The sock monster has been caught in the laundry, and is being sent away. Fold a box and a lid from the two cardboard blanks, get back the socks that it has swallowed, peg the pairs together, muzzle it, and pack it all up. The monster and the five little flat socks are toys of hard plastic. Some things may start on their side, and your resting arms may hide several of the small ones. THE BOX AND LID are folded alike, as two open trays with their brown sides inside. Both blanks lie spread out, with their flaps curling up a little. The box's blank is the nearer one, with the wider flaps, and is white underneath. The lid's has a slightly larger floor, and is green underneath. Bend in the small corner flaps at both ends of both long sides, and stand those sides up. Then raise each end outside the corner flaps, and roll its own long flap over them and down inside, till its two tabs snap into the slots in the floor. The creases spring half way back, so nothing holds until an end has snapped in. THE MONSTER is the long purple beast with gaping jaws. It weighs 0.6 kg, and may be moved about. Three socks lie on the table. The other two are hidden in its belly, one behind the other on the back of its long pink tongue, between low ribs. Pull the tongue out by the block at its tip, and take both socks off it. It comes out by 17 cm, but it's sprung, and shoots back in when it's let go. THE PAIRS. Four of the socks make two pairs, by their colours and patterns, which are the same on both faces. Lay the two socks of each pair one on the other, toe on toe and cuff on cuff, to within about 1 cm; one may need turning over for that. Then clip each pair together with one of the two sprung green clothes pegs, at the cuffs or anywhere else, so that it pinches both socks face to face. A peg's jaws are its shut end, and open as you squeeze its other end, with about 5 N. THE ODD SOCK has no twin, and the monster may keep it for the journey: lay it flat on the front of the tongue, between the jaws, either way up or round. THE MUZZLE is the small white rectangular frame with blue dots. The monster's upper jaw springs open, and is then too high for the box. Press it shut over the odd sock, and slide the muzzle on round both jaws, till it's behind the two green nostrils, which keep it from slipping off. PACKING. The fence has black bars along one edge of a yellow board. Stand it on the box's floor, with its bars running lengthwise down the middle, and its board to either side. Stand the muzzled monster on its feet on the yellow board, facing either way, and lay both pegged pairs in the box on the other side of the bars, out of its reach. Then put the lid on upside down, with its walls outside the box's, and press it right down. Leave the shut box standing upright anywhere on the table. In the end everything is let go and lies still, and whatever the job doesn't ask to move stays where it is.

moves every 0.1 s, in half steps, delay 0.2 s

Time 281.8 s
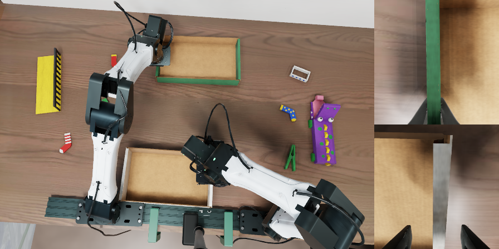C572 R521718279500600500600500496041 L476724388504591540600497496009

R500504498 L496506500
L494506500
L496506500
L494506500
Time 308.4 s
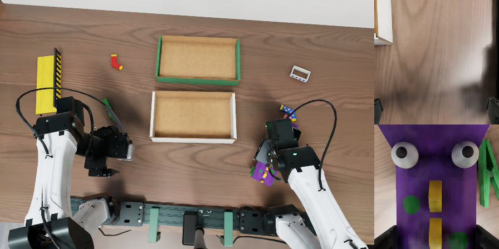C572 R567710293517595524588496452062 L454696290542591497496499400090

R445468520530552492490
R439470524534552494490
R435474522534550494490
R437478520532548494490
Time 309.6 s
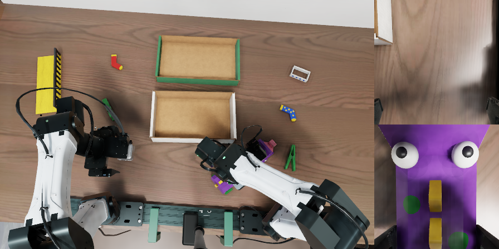C572 R544720286532594516559494420062 L454696290542591497496499400090

R511494521517500491490
R509498521517500491490
R511500519515500489490
R509504515513500491490
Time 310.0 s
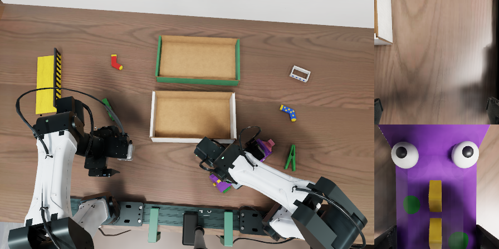C572 R543721287531593517559495419062 L454696290542591497496499400090

R509502513511500491490
R509500511509500491490
R509500511509500491490
R509500511509500491490
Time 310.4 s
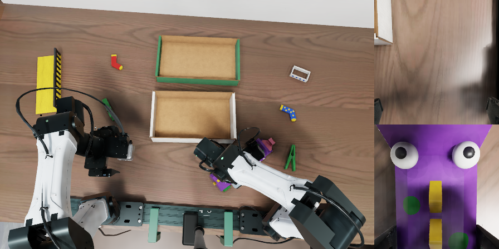C572 R543722287532593519559496419062 L454696290542591497496499400090

R509500511509500491490
R509500511509500491490
R509500511509500491490
R509500511509500491490
R509500511509500491490
R507502508508500493490
R504504506506500496490
R500506502502500498524
R498508500500500500524
R498506500500500500526
R502500500502500498507
R504498502
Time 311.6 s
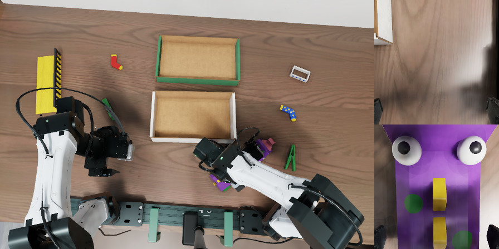C572 R543723287531593518558496419086 L454696290542591497496499400090

R504498502
R504496504
R504496504
R504486504
R504476504
R502460506
R495442512508498499500
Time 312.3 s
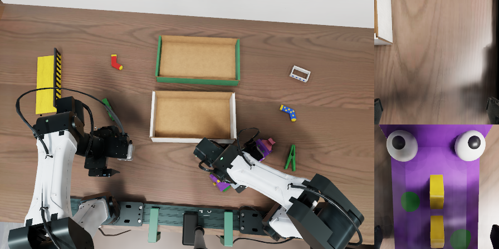C572 R543723286531594517558495419090 L454696290542591497496499400090

R487418521512498503500
R484402525512498505500
R486422525515498507500
R494426530515484507500
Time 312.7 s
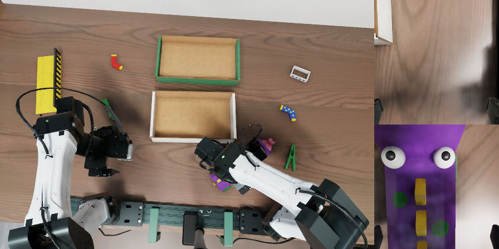C572 R545716285534593514558490419090 L454696290542591497496499400090

R512422531510470503500
R523416537512458503492
R525420542512448503492
R533430540510442499491
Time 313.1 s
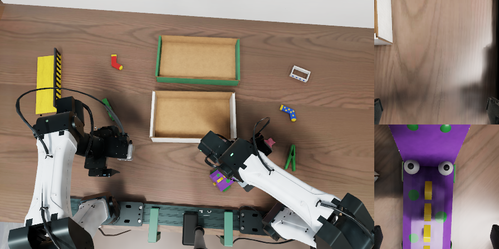C572 R545707287530594517564494423089 L454696290542591497496499400090

R535436538510438495495
R528446534508442495493 L530502500500494500500
R524454530508446495494 L560506500502488498500
R520460529508452497500 L582506497500480498500
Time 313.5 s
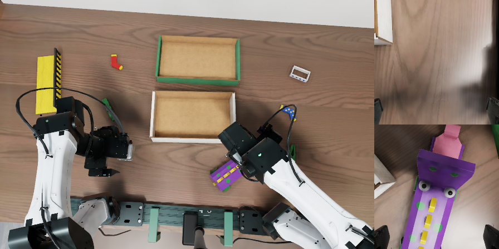C572 R551699291522594525580498440077 L454696290542591497496498400090

R511466521508464497500 L562502496496478496500
R511472517508464497495 L564502494494472494500
R515474521508464497495 L574504497496472494500
R521474521508462497500 L588504494496470494500
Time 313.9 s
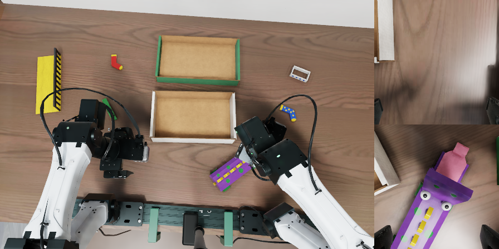C572 R554696294516594530590499457072 L464697290541591500498501400090

R517480513506470496500 L560502494492472497500
R515486511504468496495 L556506492488468501500
R517488513504466498495 L564508498494468500500
R523488514506462498500 L578510497494468500500
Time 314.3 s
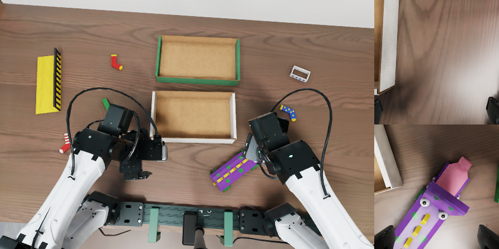C572 R557694297510594533596500471068 L476698290544590504506501400090

R515492507504468498500 L550512497492470503500
R512494505504466498495 L548514499492468505500
R515494509504466498495 L560512502496470502500
R519492513506462498500 L576512501496470502500
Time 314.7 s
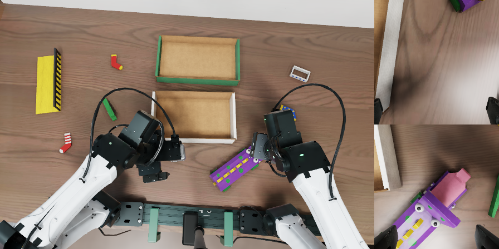C572 R560693299504594535599501484063 L488698289544590507514500401090

R511492507504468498500 L550508503496472502500
R511492507504466498495 L555502506500472502500
R513494509504466498495 L571492513504472498500
R517494513504462498500 L589492512506472498500
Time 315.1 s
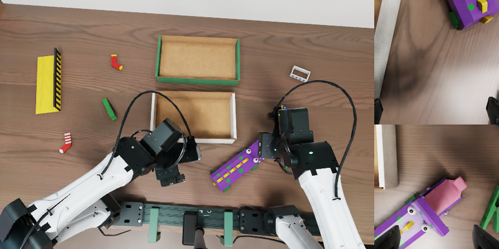C572 R563693301499593536600502498059 L498702287541591508523498403090

R509494509504468498500 L565488516506474496500
R509492513504466498500 L565486518506474496500
R511488517506466500500 L577486517506472496500
R517488521506462500500 L597486516508474493500
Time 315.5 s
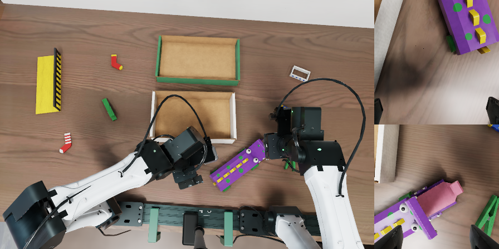C572 R566694302494593535599502512056 L508704287540591511531498405090

R509480519510468499500 L571486513508476493500
R510476525512466499492 L569486515508476493500
R512474527512466499492 L581486515508474493500
R518476529512462499500 L599486511508474493500
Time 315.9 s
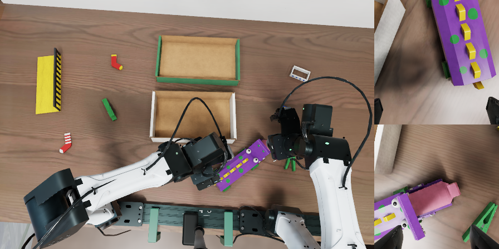C572 R569696302488594532597504526054 L519705287538591515539498408090

R512476523512470497500 L573486511506478494500
R512476523510468497500 L573486513508478493500
R514478525510466499500 L583486512507476491500
R520480527510462499500 L601490507507476491500
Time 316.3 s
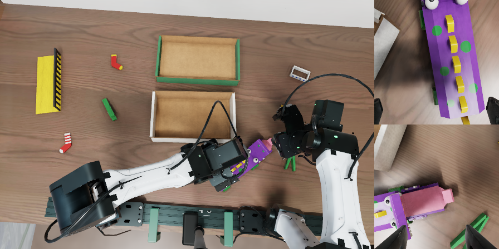C572 R571696305482593532592504539048 L530706287536591518547499412090

R511482519510470499500 L573490507508480493500
R513482521510466499500 L551508509508484493500
R516482523510464499500 L537522510508486493500
R520486527510464497500 L535534508506488496500
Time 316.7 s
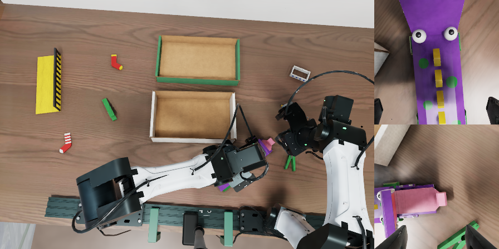C572 R574696307476593529585505552048 L541708287535591522554499416090

R511484519510472497500 L524524504506492498500
R515484521510468497500 L516506503506494498500
R520486523510466499500 L514494503506496496500
R522490527510464499500 L514492501506496496500
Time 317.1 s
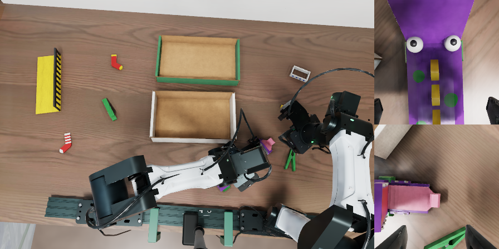C572 R577697309472592526577505564048 L544713288535591524557499418090

R513488519510472497500 L514492501506498496500
R511484519510476497500 L512492501506498496500
R513484517508478497500 L512492501506498496500
R515488519508478499500 L512494501506498498500
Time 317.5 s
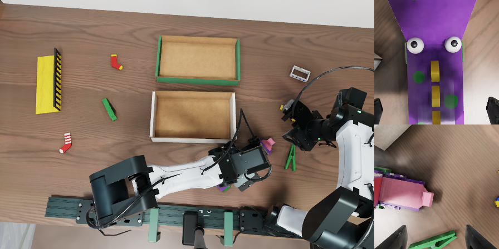C572 R580698311467592523567505574048 L545713288535591524558499419090

R515490519508476499500 L510494501506498498500
R515488519508476499500 L510494501506498498500
R513486517508482497500 L512494501506498498500
R509484515508488497500 L512494501506498498500
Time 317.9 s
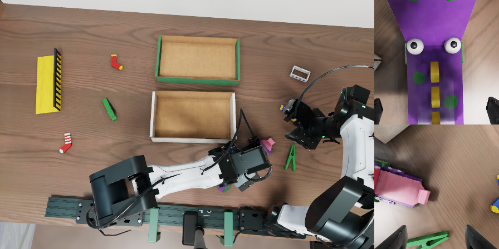C572 R582699312465591521559505581048 L545713289535590524558499419090

R505482512506494498500 L512494501506498498500
R503484512 L512494501506498498500
R503484510 L512494501506498498500
R503484510 L510494501506498498500
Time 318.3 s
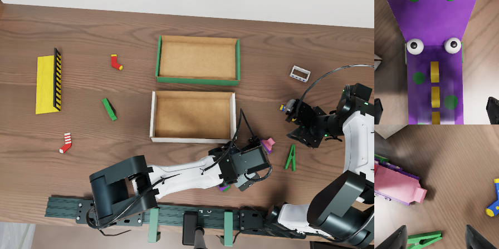C572 R582699313464591520554503584048 L545713288535590524558499419090

R503484510 L510494503
R503484510 L508492503
R503484510 L506494504
R503488508 L508492501
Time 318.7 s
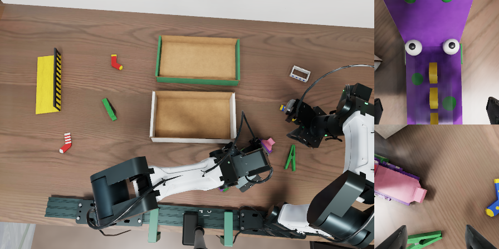C572 R582699313464591520554503584048 L545713288535590526558501419090

R500494506 L508492501
L508494501
L508494501
L508494501
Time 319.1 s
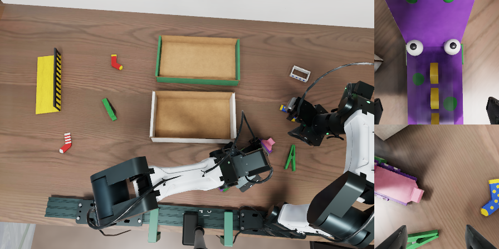C572 R583698314464591521554501584048 L545713288535590526559501419090

L508494501
L508494501
L506494502
L506494502
L502496500
hold
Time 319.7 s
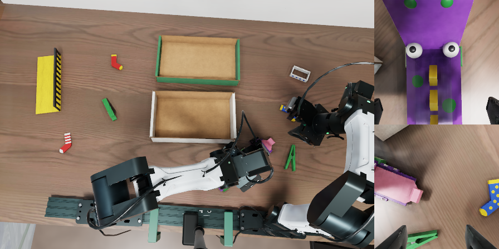C572 R583697314464591521554501584048 L546713289536590527559501419090

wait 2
L500516500
L498530500
L492544499
L480550495496500506500
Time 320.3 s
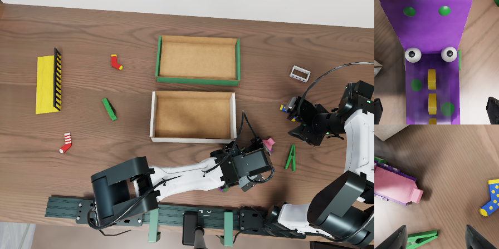C572 R583697314464591521554501584048 L547712289538588527559500419090

L476550496497500508500
L478544495497500508500
L478540495497500508500
L478540495497500508500
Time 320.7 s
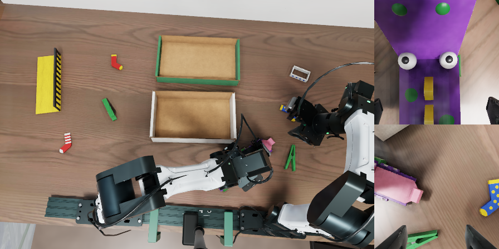C572 R583697314464591521554501584048 L548716289539588528559499419090

L478540495496500506500
L478540495496500506500
L476538496497500508500
L478532495497500508500
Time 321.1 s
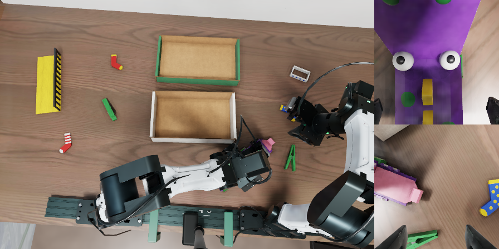C572 R583697314464591521554501584048 L549719289539588528559499419090

L478526495496500506500
L478522495498500506500
L478522495496500506500
L480520495496500506500
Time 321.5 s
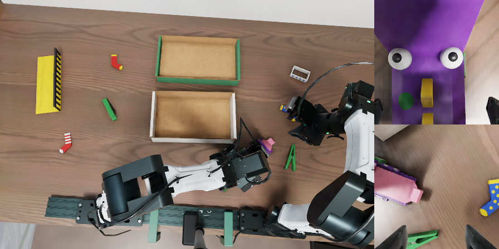C572 R583697314464591521554501584048 L548721289539588528559500419090

L480518495496500506500
L480518495498500506500
L480518495498500506500
L480518495496500506500
L480518495496500506500
L480518495498500506500
L480518495498500506500
L480518495496500506500
L480518495496500506500
L480518495498500506500
L480518495498500506500
L480518495496500506500
L480518495496500506500
L480518495498500506500
L480518495496500506500
L480518495496500506500
L480518495496500506500
L480518495498500506500
L480518495498500506500
L484516497
L486512497
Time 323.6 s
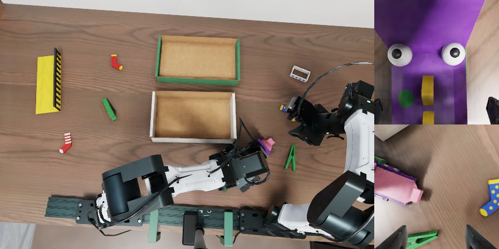C572 R583697314464591521554501584048 L548722289538588527559500419090

L482516497496500506500
L476520496497500508500
L476522496497500508500
L478520495496500506500
L480518497496500506500
L486512499498500504500
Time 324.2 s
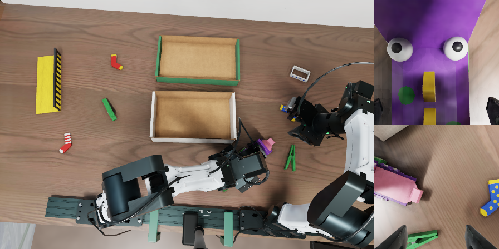C572 R583697314464591521554501584048 L547722289537589527559500419090

L494506500
L494506500
L494506500
L494504500
L494504500
L496502500
L496502500
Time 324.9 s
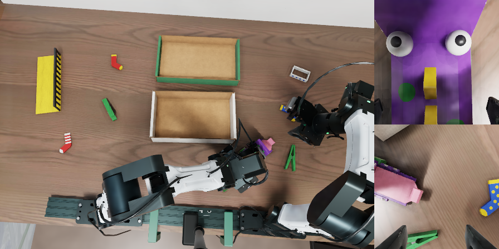C572 R583697314464591521554501584048 L546723289536589527559501419090

L496502500
hold
L496502500
hold
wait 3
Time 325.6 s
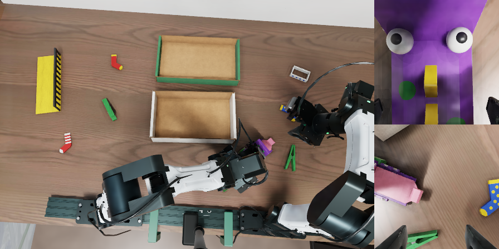C572 R583697314464591521554501584048 L546723289536589527559501419090

L500500500500500498460
L502502500500500498460
L500502498500502498460
L502502498500502498460
L502502498500502498460
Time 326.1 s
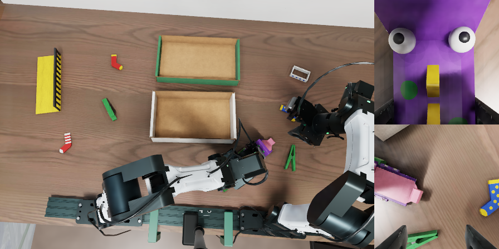C572 R583697314464591521554501584048 L546723289536589527559501419062

L502502498500502498460
L500472498
L502442498
L504408498
L510378501501504492490
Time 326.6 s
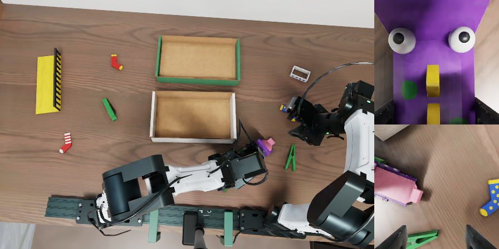C572 R583697314464591521554501584048 L545723289535590527559501419062

L511346507505510484490
L531354514508510473490
L529332520510514467490
L530362522510512471490
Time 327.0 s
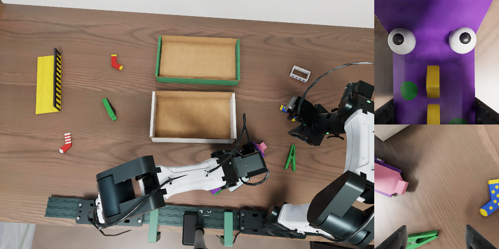C572 R583697314464591521554501584048 L539718286524595521557504418062

L493384518510514475490
L473400516510516475490
L447410512509518477490
L433426511509520481490
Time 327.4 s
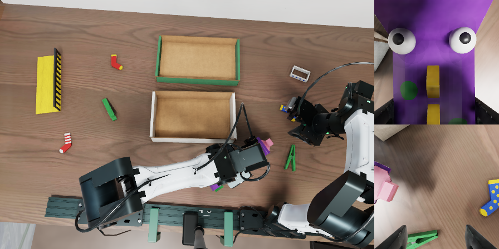C572 R583697314464591521554501584048 L538707287530593520553501415062

L426440507507522484490
L428450503507522485490
L428452503507524485490
L430452503507526485490
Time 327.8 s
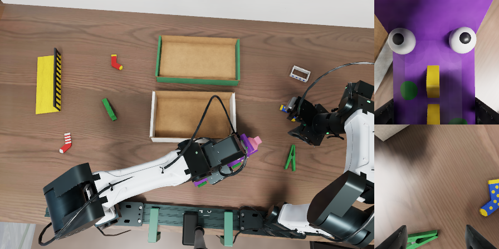C572 R583697314464591521554501584048 L524702288534592518548500412062

L432454503507526485490
L434458500507530484490
L434462498507534484490
L436464496507534484490
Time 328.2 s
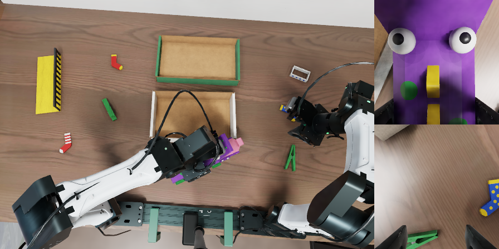C572 R583697314464591521554501584048 L510700289535593515541499409062

L438470496509538483490
L438476496509542483490
L439480494509544483490
L445494494509544483490
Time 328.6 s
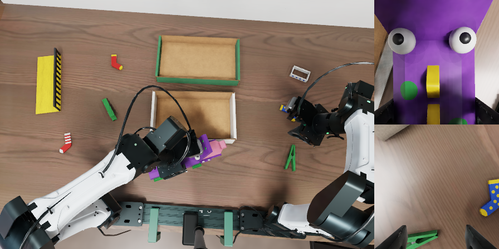C572 R583697314464591521554501584048 L495700290537593510532497405062

L451506493509544481490
L455512493509542481490
L457520491509542481490
L461526493511540481490
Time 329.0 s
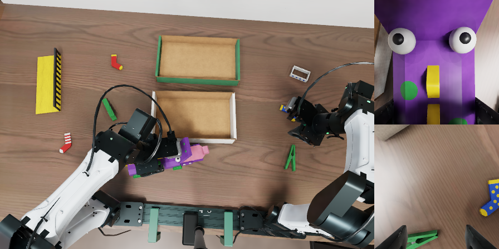C572 R583697314464591521554501584048 L481703290538593504520495402062

L464530494511538481490
L474536494509534483490
L486532499511530481490
L500522500511526481490
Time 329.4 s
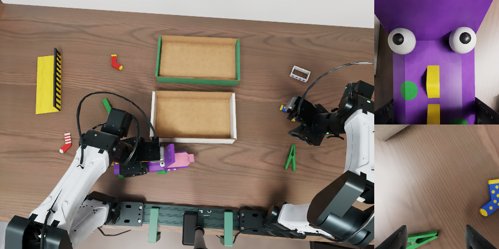C572 R583697314464591521554501584048 L470711289539592498509494401062

L510518501509518481490
L518514501509514483490
L520512501507508484490
L520502499503506484490
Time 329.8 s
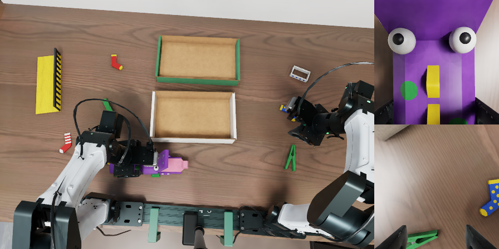C572 R583697314464591521554501584048 L467718289540592496500496400062

L520500501503504484490
L520500503505504484490
L520502503505502484490
L520504499503502484490
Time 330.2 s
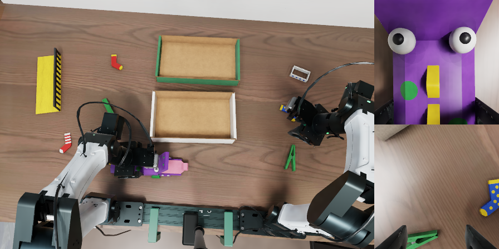C572 R583697314464591521554501584048 L467721289540592496497497400062

L520504499503502484490
L518502499501502486490
L514498495499502488490
L514498495499502490490
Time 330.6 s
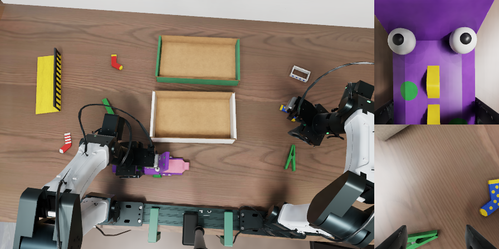C572 R583697314464591521554501584048 L467723289542591497497498400062

L514498495499502490490
L514498495499502490490
L514498495499502490490
L514498495499502490490
L514498495499502490490
L512498495499502490490
R471502490500494504500 L512500495499502492490
R443504482500488506500 L510502497499502492490
R418508473503484508500 L508504497500500494490
R432504474502490506500 L508504497
R432502474502492506500 L506506498500500496524
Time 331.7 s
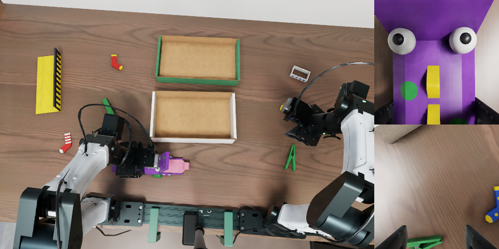C572 R578698313462590519550503587048 L468723289542591497497498400062

R426506473503492508500 L504506498500500498524
R412508468501488510500 L502508498500500500520
R434504474501494508500 L500504496
R434506474501494508500 L500504496498500500506
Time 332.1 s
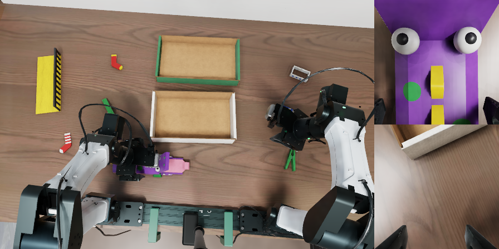C572 R567699310458589517542502591048 L468723290542591498497499400085

R426508471501494508500 L500504494498500500507
R414510466499490508500 L500502496
R436506472499496508500
R438508472499496508500 L502494498
